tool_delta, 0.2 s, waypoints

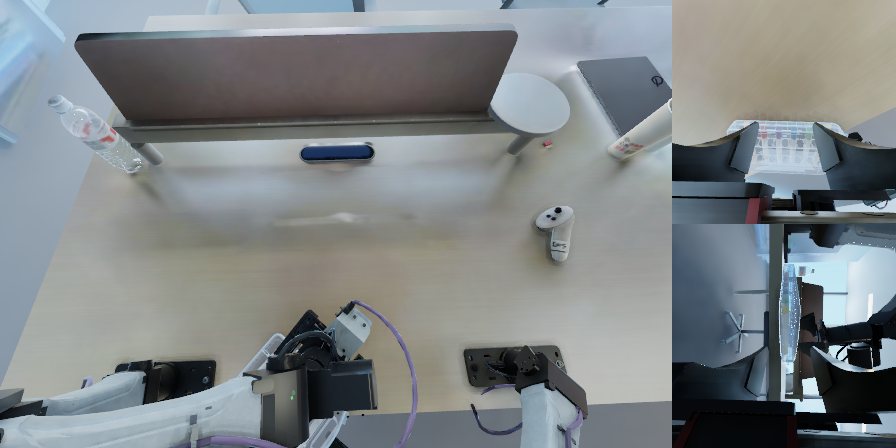R -10 612 -214, -75 0 66, -1 -100 -1, 68. L -37 590 -62, 17 96 23, 76 3 -65, 86. Camera 625, 0 93 36, 100 0 0

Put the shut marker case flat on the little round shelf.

R500500500500500500501 L494505496498501499501
